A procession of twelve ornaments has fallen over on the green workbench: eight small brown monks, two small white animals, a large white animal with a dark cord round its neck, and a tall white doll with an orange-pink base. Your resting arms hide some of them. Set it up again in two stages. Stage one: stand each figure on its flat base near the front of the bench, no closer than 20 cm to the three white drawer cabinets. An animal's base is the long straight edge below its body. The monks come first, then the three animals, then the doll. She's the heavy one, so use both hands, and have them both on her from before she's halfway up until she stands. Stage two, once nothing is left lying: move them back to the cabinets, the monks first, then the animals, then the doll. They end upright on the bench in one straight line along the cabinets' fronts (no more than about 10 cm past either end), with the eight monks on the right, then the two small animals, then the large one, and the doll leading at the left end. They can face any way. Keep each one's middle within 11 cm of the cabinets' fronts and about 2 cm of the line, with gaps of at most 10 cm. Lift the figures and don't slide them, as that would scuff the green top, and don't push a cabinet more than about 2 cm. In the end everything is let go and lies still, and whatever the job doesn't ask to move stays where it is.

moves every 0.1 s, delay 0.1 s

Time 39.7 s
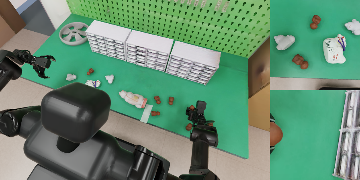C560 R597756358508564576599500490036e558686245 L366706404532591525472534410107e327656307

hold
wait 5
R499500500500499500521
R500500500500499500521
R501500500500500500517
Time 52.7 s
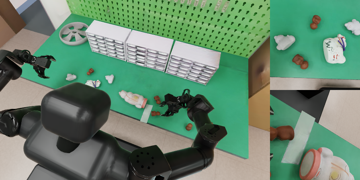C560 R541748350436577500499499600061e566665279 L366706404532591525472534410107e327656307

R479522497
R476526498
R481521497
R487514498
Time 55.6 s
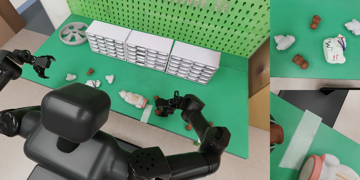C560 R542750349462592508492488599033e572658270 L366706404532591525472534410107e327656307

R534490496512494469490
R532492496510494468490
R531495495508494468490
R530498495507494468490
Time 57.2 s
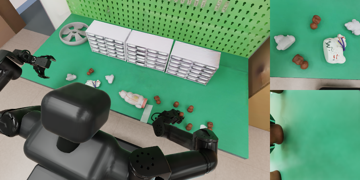C560 R579754345570564532459499591033e569665272 L366706404532591525472534410107e327656307

R499502500
R499502500
hold
hold
hold
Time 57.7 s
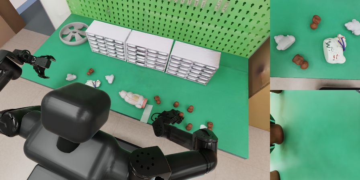C560 R579755345569564532458500591033e569665272 L366706404532591525472534410107e327656307

hold
R500500500499500500523
R500500500499500500523
R500499500500500500520
R500499500500500500506
hold
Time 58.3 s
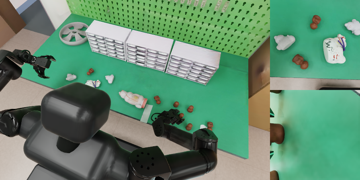C560 R578755345569565532458500591055e569665272 L366706404532591525472534410107e327656307

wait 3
R495492498
R490485495
R483479497505503505500
R479476499510505510500
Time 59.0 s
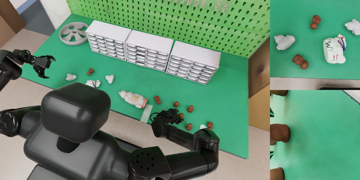C560 R574750344568566532460497592055e570663270 L366706404532591525472534410107e327656307

R479481507517509518507
R482489511522513525507
R483494511521515528505
R482497510519516529500
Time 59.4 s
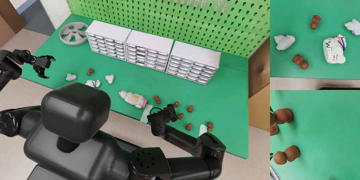C560 R566743349551575543483460590061e571664264 L366706404532591525472534410107e327656307

R481497511518517530500
R481499510516517531500
R482500511513518531500
R482501510511518532500
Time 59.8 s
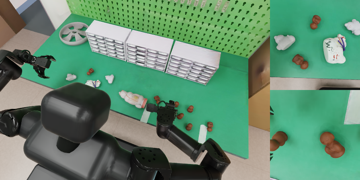C560 R558742355527581552528442576061e570668257 L366706404532591525472534410107e327656307

R481502512510518533500
R482505511507519534500
R483507511504519534500
R483507512503519534500
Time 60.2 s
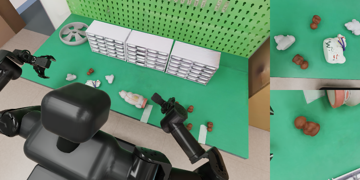C560 R550741361500582558572459557061e566675252 L366706404532591525472534410107e327656307

R482509513501518534500
R482511514499517533500
R487513513498512523500
R491513511499506513500
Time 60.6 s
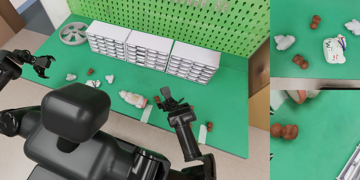C560 R544745367479577560592495538061e560684253 L366706404532591525472534410107e327656307

R494508506499502506500
R498503502
hold
hold
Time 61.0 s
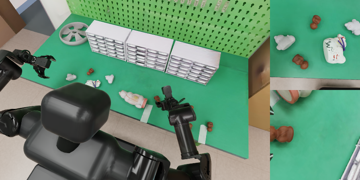C560 R543746369477577560593500536061e557687255 L366706404532591525472534410107e327656307

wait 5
R497508506
R495515512501501499500
R491521518
R490524521
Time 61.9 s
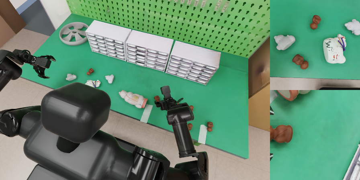C560 R541752372478577560594499535061e555689258 L366706404532591525472534410107e327656307

R492518517
R495511512
R498505507
R498502504
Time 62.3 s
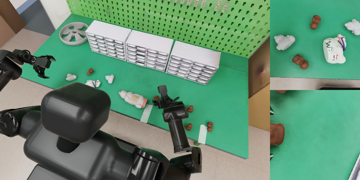C560 R539758377478577560594500535061e552691263 L366706404532591525472534410107e327656307

R499500502500500500460
R500499501500500500460
R501499501500500500460
R500500501500500500464
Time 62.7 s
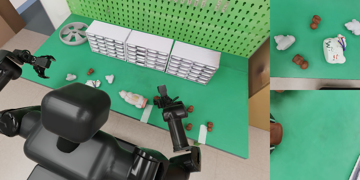C560 R539758378478577560594500535036e551691264 L366706404532591525472534410107e327656307

R500500501500500500465
R500499500500500500465
R501493500
R500486500
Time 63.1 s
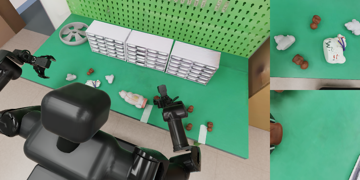C560 R538758377477577560594500535036e552691264 L366706404532591525472534410107e327656307

R502481501
R502480501
R503488501
R502495502
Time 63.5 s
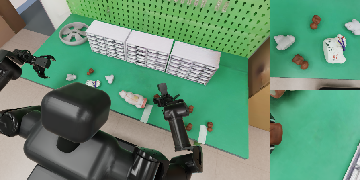C560 R538752378477577560594500535036e553690264 L366706404532591525472534410107e327656307

R502499500
hold
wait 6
R501498500502496494490
R503497500504492488490
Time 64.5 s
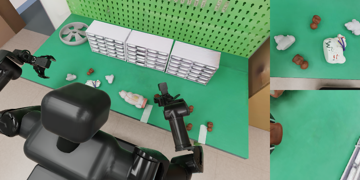C560 R539751378479577560593496537036e554689263 L366706404532591525472534410107e327656307

R504495500505485480490
R506493499506480474490
R506492499506479471490
R507494498504479470490
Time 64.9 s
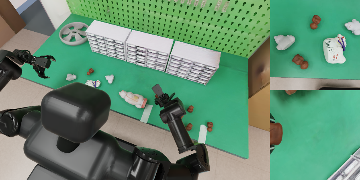C560 R542749378491577563574462556036e559684262 L366706404532591525472534410107e327656307

R505494498502478470490
R506494499502479470490
R506495500501479470490
R506496500499479471490
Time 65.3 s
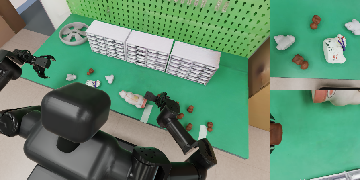C560 R545747377506576565530437572036e564677264 L366706404532591525472534410107e327656307

R506497500498480471490
R507497500497480470490
R506499500495480470490
R509499501494481469490
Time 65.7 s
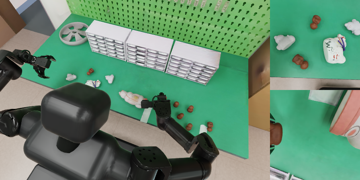C560 R547747376520574565479439576036e566672268 L366706404532591525472534410107e327656307

R508500501493481469490
R506501501492481470490
R507502501491481471490
R507502502490482471490
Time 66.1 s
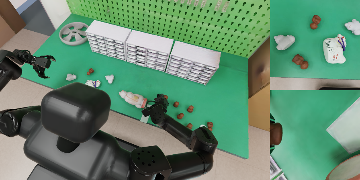C560 R550748375534569564437467570036e567668274 L366706404532591525472534410107e327656307

R507505502490485473490
R505509503490486476490
R502514502494492486490
R501516503498497495490
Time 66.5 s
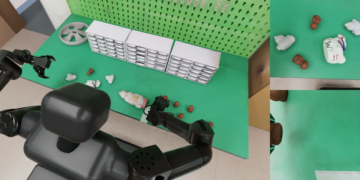C560 R553751375544565562419498559036e565666280 L366706404532591525472534410107e327656307

R499513501
R498510498
R499505499
R499503499
